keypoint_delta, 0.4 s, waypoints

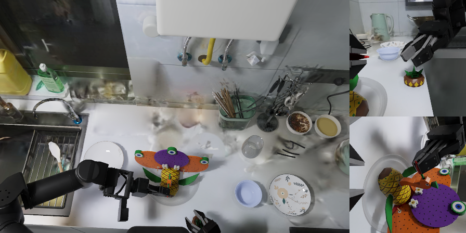R 93 1160 158, -54 50 68, 78 0 63, 34. L -12 1119 244, 93 35 -9, -35 94 2, 9. Camera 1252, 2 89 45, 100 -2 0

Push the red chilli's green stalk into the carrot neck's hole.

R500500500497500497503500503 L501500508503490499497508499
